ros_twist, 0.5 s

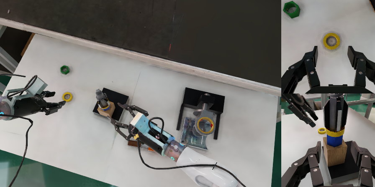R 436 142 135, 41 87 -27, 91 -42 1, 56. L 463 398 57, 51 -27 -82, -46 -89 1, 58. Camera 232 5 931, 34 7 -94, 20 -98 0

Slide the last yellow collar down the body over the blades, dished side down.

right_twist: {linear: {x: 0.012, y: 0.023, z: -0.009}, angular: {x: 0.00, y: 0.00, z: 0.00}}
right_gripper: {position: 0.056}
left_twist: {linear: {x: 0.018, y: -0.009, z: -0.024}, angular: {x: 0.01, y: 0.00, z: 0.00}}
left_gripper: {position: 0.059}
